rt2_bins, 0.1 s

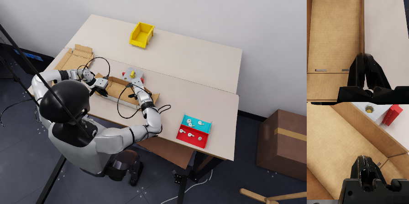R 360 -57 17, 42 41 -81, 70 -72 -1, 0. L 280 96 41, -1 -58 -82, -100 0 1, 3. Camera -145 -360 937, 46 19 -86, 38 -92 0

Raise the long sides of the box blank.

0 128 128 128 128 128 128 255 128 128 128 128 128 128 255
